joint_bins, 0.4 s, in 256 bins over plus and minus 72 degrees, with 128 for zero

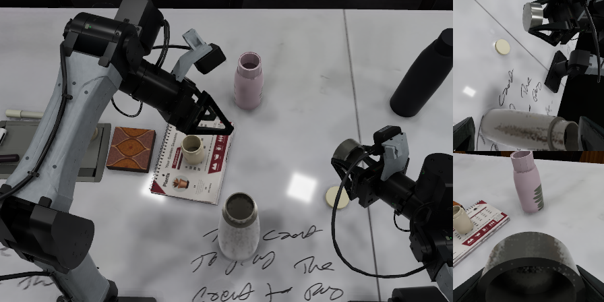R joints 5 46 24 -5 -30 -3, 275 -179 183, 73 57 -38, 55 -82 -18, 59. L joints -17 102 112 -91 53 27, 281 65 309, -15 -79 -60, -68 -36 64, 77. Camera -47 33 900, 42 2 -91, 2 -100 -1

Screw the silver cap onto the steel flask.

145 140 126 184 112 127 47 125 133 119 136 155 118 223
